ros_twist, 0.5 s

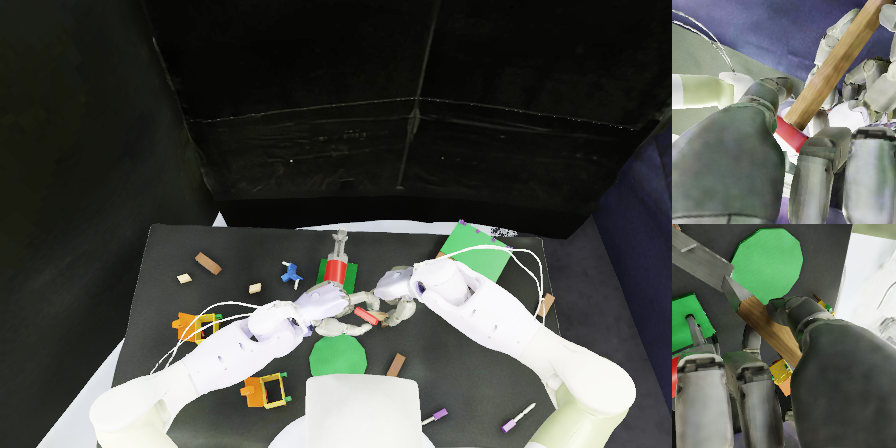R 414 -91 179, -37 15 -92, -79 -57 23, 16, tips -37 -91 191, -35 -111 191, -18 -81 94, 4 -77 91, 19 -89 78. L 390 -56 262, -17 -87 -45, 83 -38 41, 33, tips -44 80 195, -42 122 195, -19 77 97, 5 76 97, 19 85 80. Camera 75 38 1285, 47 -2 -88, -2 -100 1

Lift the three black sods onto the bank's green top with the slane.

right_twist: {linear: {x: 0.000, y: 0.000, z: 0.000}, angular: {x: 0.00, y: 0.00, z: 0.00}}
right_gripper: {position: 0.000}
right_thumb: {thumb_x: 0.000, thumb_y: 0.000, thumb_z: 0.000}
right_index: {index_x: 0.000, index_y: 0.000, index_z: 0.000}
right_middle: {middle_x: 0.000, middle_y: 0.000, middle_z: 0.000}
right_ring: {ring_x: 0.000, ring_y: 0.000, ring_z: 0.000}
right_little: {little_x: 0.000, little_y: 0.000, little_z: 0.000}
left_twist: {linear: {x: 0.006, y: 0.138, z: 0.099}, angular: {x: 0.39, y: -0.05, z: -0.12}}
left_gripper: {position: 0.036}
left_thumb: {thumb_x: 0.000, thumb_y: 0.000, thumb_z: 0.000}
left_index: {index_x: 0.000, index_y: 0.000, index_z: 0.000}
left_middle: {middle_x: 0.000, middle_y: 0.000, middle_z: 0.000}
left_ring: {ring_x: 0.000, ring_y: 0.000, ring_z: 0.000}
left_little: {little_x: 0.000, little_y: 0.000, little_z: 0.000}
